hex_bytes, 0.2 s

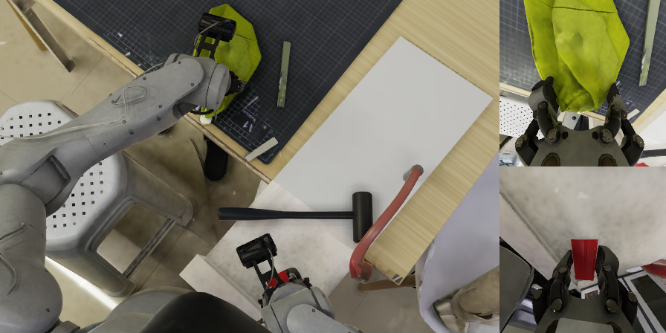R 62 1196 18, -6 97 22, 90 -4 43, 43. L -62 1174 441, 11 92 37, 96 -1 -27, 90. Camera 1218, 0 98 21, 100 0 0

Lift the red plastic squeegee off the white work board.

8008058007FE8077FDBB98038067F17FE8007FF727
